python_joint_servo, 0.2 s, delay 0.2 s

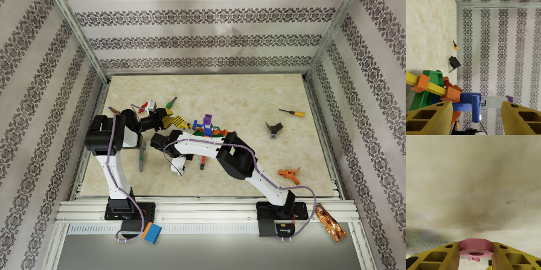R joints 64 137 110 -61 27 -99, 268 85 33, 43 -16 -89, 30 95 -2, 27. L joints 3 118 40 78 71 -91, 381 151 139, 32 -95 0, 0 0 100, 43. Camera -173 -11 966, 49 2 -87, 0 -100 -2
right.servo_j([1.122, 2.393, 1.927, -1.061, 0.477, -1.721])
right.gripper.move(0.027)
left.servo_j([0.050, 2.053, 0.703, 1.362, 1.245, -1.584])
left.gripper.move(0.043)

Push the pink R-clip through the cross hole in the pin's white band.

right.servo_j([1.124, 2.363, 1.931, -1.071, 0.477, -1.719])
right.gripper.move(0.000)
left.gripper.move(0.044)
